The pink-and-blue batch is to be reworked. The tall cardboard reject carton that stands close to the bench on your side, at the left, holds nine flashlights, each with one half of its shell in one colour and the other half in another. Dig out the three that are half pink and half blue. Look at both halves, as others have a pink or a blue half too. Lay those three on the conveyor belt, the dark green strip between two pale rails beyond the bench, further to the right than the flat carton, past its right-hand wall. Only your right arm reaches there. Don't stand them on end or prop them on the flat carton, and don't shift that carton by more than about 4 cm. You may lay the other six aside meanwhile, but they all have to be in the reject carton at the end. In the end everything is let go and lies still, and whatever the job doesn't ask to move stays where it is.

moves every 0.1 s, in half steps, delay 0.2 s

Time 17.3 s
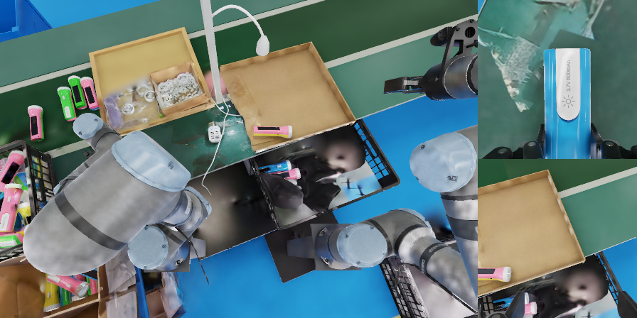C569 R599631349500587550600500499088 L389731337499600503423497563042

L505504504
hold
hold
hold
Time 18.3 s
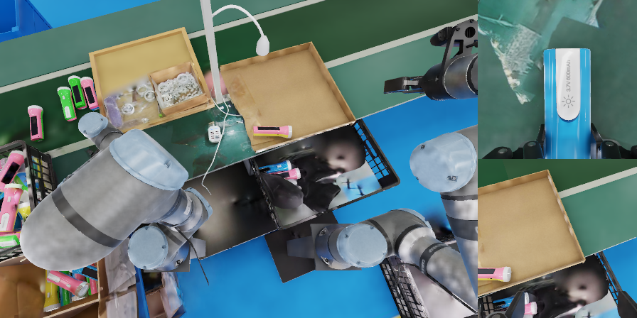C569 R599631349500587550600500499088 L390733338499600503423497563042

L501510498
L500510500
L500510500
L500508500
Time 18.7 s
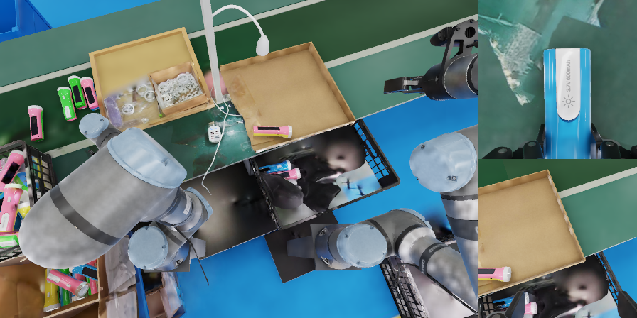C569 R599631349500587550600500499088 L390734338499600503423497563042

L500508500
L501508498
L501508498
L501508498
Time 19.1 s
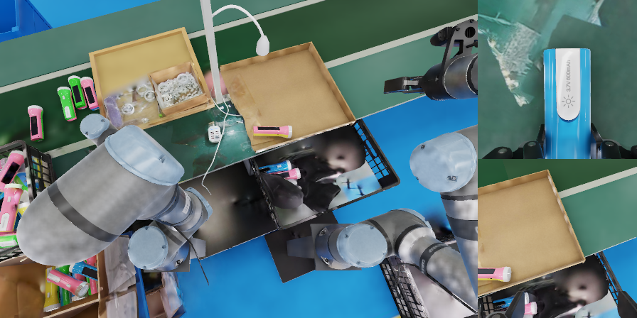C569 R599631349500587550600500499088 L390735338499600503423497563042

L500506500
hold
hold
hold
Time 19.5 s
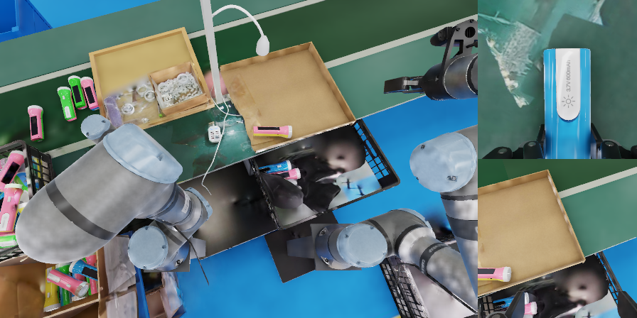C569 R599631349500587550600500499088 L390735338499600503423497563042

L501498498500500500514
L501498498500500500514
L501496498500500500514
L501496498500500500514
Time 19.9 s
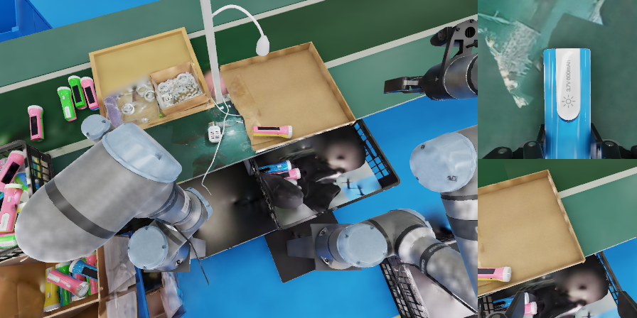C569 R599631349500587550600500499088 L390736338499600503423498563042

L500484500500500500514
L500472500
L498462499
L498454501
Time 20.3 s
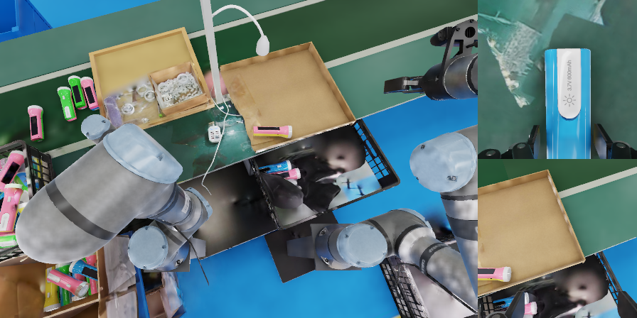C569 R599631349500587550600500499088 L390735338499600503423498563055

L498450499
L498448499
L498452499
L498464499
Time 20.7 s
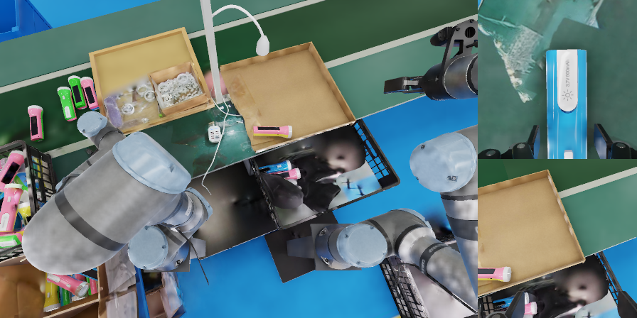C569 R599631349500587550600500499088 L390730338499600503423498563055

L498476499
L498486499
L498492499
L498494499
